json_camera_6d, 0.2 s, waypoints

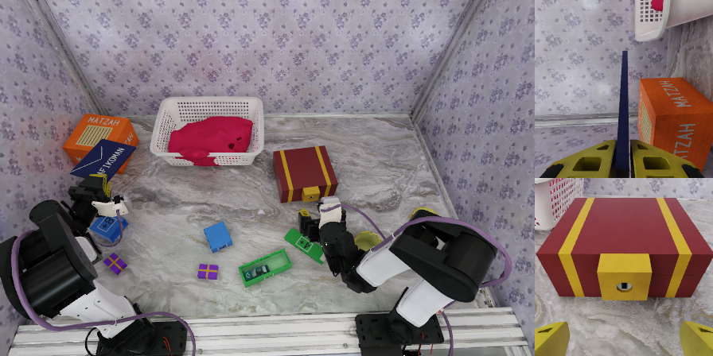R 142 93 880, -16 -58 80, 99 -12 11, 67. L -429 2 819, 12 -76 64, -2 64 77, 6. Camera 848, 2 -57 -82
{"right": {"position": [0.142, 0.093, 0.880], "rotation": [-0.030, -0.804, -0.594, 0.987, -0.119, 0.112], "gripper": 0.067}, "left": {"position": [-0.429, 0.002, 0.819], "rotation": [0.992, 0.110, -0.061, -0.024, 0.642, 0.767], "gripper": 0.006}}

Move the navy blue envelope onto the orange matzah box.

{"right": {"position": [0.142, 0.093, 0.880], "rotation": [-0.029, -0.804, -0.594, 0.987, -0.118, 0.111], "gripper": 0.068}, "left": {"position": [-0.461, -0.032, 0.841], "rotation": [0.998, 0.059, -0.017, -0.022, 0.610, 0.792], "gripper": 0.000}}
